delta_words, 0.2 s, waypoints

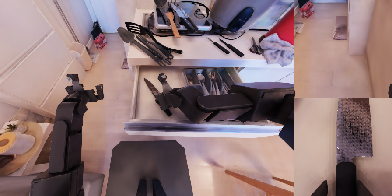R 67 404 224, -34 85 40, 86 12 49, 31. L -279 386 293, -3 37 93, 100 1 2, 99. Base. Camera 282, 1 86 50, 100 -1 0

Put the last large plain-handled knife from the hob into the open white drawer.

R right 11 up 6 near 5 tipnear 2 cw 2 tipright 2 open 1 L right 0
